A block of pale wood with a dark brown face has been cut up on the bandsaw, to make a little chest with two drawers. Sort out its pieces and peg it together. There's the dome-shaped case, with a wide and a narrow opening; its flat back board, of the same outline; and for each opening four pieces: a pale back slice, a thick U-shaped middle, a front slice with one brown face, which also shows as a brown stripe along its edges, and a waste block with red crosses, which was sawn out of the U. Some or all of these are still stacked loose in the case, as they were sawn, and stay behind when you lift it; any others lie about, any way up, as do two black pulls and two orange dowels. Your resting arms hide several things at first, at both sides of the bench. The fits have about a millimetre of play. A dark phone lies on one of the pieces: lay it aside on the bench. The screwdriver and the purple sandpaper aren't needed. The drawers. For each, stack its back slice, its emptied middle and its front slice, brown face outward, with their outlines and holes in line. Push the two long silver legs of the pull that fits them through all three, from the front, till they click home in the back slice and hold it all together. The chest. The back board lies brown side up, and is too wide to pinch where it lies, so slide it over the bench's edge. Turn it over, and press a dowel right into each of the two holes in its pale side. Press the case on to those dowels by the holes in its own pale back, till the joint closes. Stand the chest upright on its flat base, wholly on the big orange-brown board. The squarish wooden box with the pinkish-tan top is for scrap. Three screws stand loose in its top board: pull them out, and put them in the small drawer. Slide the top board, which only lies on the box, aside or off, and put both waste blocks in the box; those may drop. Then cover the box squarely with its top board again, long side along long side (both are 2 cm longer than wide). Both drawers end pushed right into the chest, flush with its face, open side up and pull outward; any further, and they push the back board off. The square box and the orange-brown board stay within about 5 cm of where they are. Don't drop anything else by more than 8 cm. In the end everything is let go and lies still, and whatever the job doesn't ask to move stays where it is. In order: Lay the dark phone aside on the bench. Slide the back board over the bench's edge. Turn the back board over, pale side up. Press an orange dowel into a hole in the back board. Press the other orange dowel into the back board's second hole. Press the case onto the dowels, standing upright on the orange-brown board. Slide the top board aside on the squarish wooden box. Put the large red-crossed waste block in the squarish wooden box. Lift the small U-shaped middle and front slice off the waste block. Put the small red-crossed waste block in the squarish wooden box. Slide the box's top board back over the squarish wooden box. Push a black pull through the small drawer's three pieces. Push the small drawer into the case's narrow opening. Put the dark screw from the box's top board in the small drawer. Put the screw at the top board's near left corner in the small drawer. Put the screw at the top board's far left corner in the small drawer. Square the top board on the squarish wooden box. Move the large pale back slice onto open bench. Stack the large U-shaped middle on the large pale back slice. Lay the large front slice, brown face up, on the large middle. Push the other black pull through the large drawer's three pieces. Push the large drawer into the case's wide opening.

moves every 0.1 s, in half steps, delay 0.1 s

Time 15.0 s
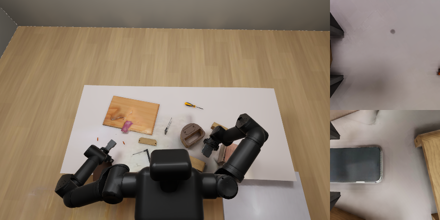C566 R580837319500600500420500560077e602698308 L381846296500600500582500443061e378732240

L491498489
L498498498
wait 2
L505474510
L511448519
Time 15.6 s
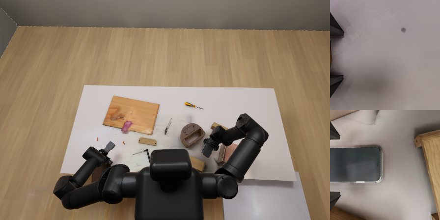C566 R580837319500600500420500560077e602698308 L380845294500600499582500443061e377730238

L495440514513502515500
L480446497524502528500
L470462470528502534500
L460470467531504540500
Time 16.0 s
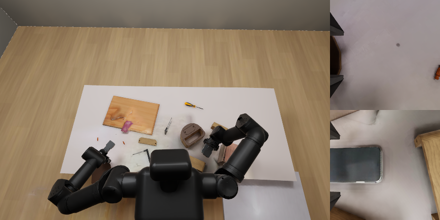C566 R580837319500600500420500560077e602698308 L376834296485598512580520443061e377725231

L457480459529502540477
L455484461531502538477
L453486459531502538485
L453486457531502540500
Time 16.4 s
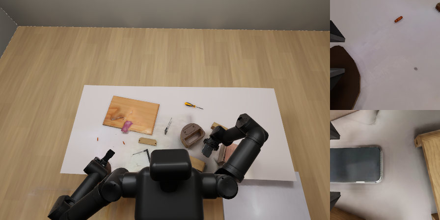C566 R580837319500600500420500560077e602698308 L366829291457583536567556451040e383724215

L453490455529502540500
L453490455529502540500
L455490457529502540500
L457492455529500540500
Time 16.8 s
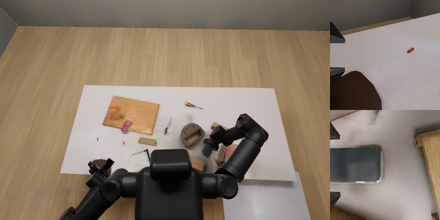C566 R580837319500600500420500560077e602698308 L355824285436554554543584467038e392727205

L480494447531500540500
L502496438531502540500
L547508427524502530500
L577514423518500525500
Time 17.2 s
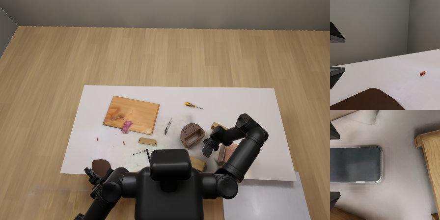C566 R580837319500600500420500560077e602698308 L353821274426518564514598489038e403734200

L597520427511500513500
L600520435507500508500
L598524439507500508500
L596534439504500506500
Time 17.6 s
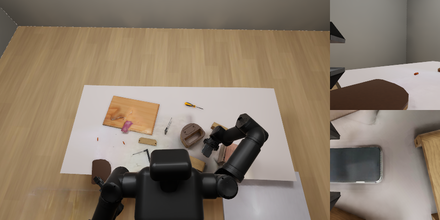C566 R580837319500600500420500560077e602698308 L372824259425504566503600498038e416741197

L566568462502500504500
L535598482
L512588501
L504568506
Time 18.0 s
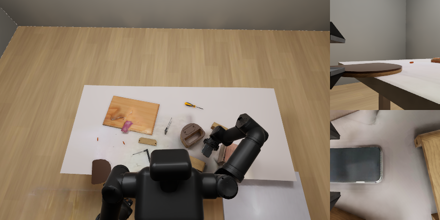C566 R580837319500600500420500560077e602698308 L383838251425500566500600499038e426752204

L500536504
L500512506
hold
hold
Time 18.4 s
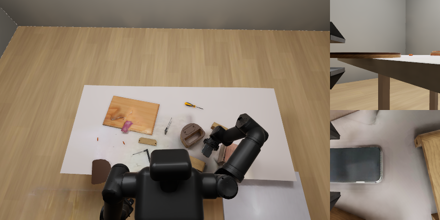C566 R580837319500600500420500560077e602698308 L384844252425500566500600499038e428758213

hold
L487500509
L475500518502502500500
L475498518
L477498516
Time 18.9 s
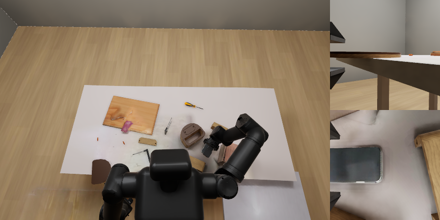C566 R580837319500600500420500560077e602698308 L382844253425501566501600500038e427759214

L479500513500502500500
L479498513
L483498511
L485498511
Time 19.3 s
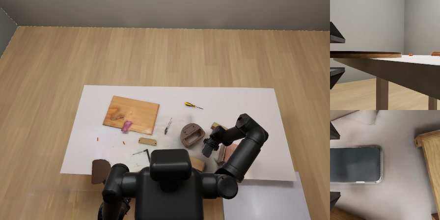C566 R580837319500600500420500560077e602698308 L378845256426501567501600500038e425759215

L483498511
L485496513
L485498511
L488498507500502502462
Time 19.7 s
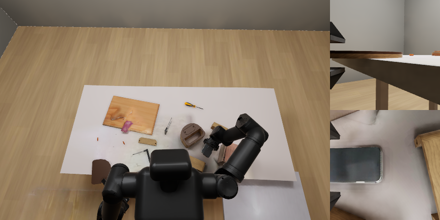C566 R580837319500600500420500560077e602698308 L376844258426501567501600500038e424759216

L492498505500502502462
L496498502500500500476e506500496
L500500502500500500490e508500493
L500500496500498500490
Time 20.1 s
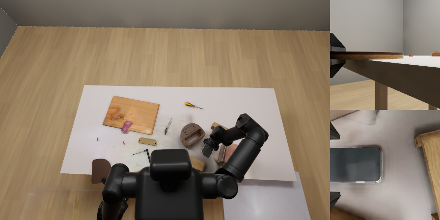C566 R580837319500600500420500560077e602698308 L375844259427500568500600500011e424759216

L500500498500500500490
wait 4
L498480498
L498460498
L502454498503500484490
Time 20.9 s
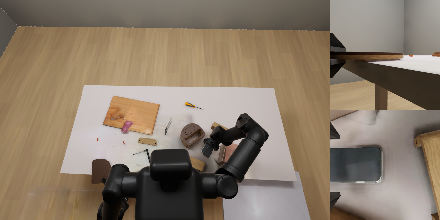C566 R580837319500600500420500560077e602698308 L375842259426501568500600500011e424757212

L508460499506500466490
L510458497507500455490
L512454497509502451490
L512452497509500451490
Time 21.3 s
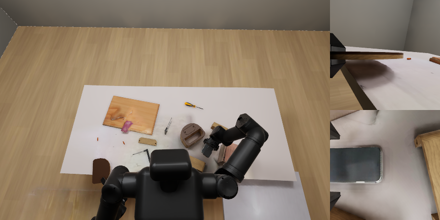C566 R580837319500600500420500560077e602698308 L377835259429518568527596503011e419743198

L512454497507496451490
L512454501509494451490
L514454501509492451490
L514456501507490451490
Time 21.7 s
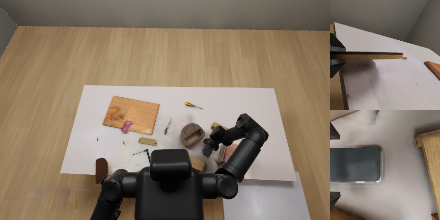C566 R580837319500600500420500560077e602698308 L380827259437540567561579510011e413727189

L514458501507488453490
L514460503509484455490
L516462503509482453490
L516466503509480455490
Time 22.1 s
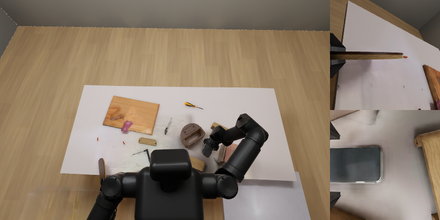C566 R580837319500600500420500560077e602698308 L384820259448558563583551522011e410714185

L516468503509478457490
L518474505513474459490
L518476503515472461490
L520484503517472461490
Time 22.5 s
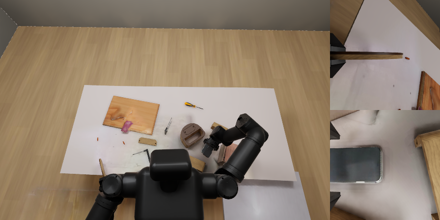C566 R580837319500600500420500560077e602698308 L388816260458568560589520540011e410706183

L520488505520472463490
L520496503524470466490
L522504503528470466490
L520514503530472468490
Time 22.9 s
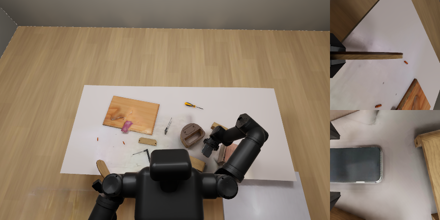C566 R580837319500600500420500560077e602698308 L392814260464569562580488559011e415706181

L518516505532472470490
L520522503534474472490e518542505
L520524505536476474490e511548509
L522532505536480472490
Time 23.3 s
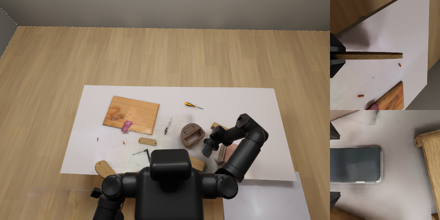C566 R580837319500600500420500560077e602698308 L395817260465560572561457566011e422714180

L520532505538482471490
L518534505540484473490
L516536505542484473490e506562526
L516538505542488473490e494562532
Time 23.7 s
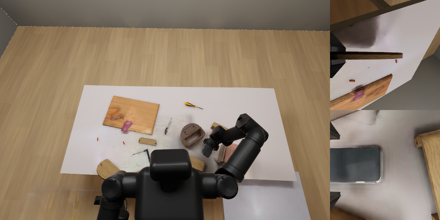C566 R580837319500600500420500560077e602698308 L399824260466544583540427555011e428725183

L521538509542494473490
L517540509542494471490
L513540507542496473490
L509538507542498475490e488572561
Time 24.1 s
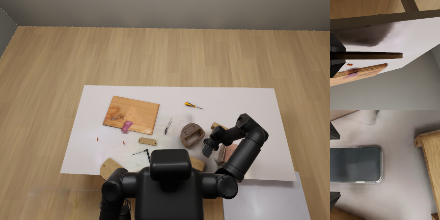C566 R580837319500600500420500560077e602698308 L403831261469523592520407530011e428737190

L511540507540498473490e483576573
L513534511533504478490
L509528509525502482490
L500526506513500491490
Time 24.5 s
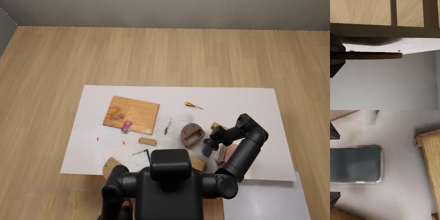C566 R580837319500600500420500560077e602698308 L406838261470502595502400503011e427751202

L500526506
L502524504
L502522504
L500514506
